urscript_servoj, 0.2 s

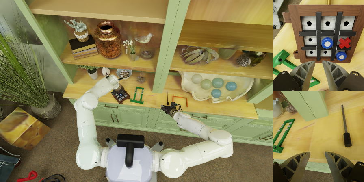R joints 17 -20 -61 -105 121 -6 0, 507 -245 54, 70 39 -60, 11 -89 -44, 26. L joints -9 -71 50 -54 82 -34 29, 614 132 59, 23 -26 -94, 74 67 0, 13. Camera -100 -33 1222, 54 3 -84, 7 -100 1
servoj([0.3052, -0.3410, -1.0690, -1.8265, 2.1118, -0.1131, 0.0041]) # right
rq_move(170) # right
servoj([-0.1648, -1.2413, 0.8764, -0.9417, 1.4374, -0.5963, 0.5118]) # left
rq_move(213) # left

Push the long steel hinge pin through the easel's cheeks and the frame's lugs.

servoj([0.3513, -0.3765, -1.0698, -1.8383, 2.1079, -0.0618, -0.1097]) # right
rq_move(169) # right
rq_move(214) # left
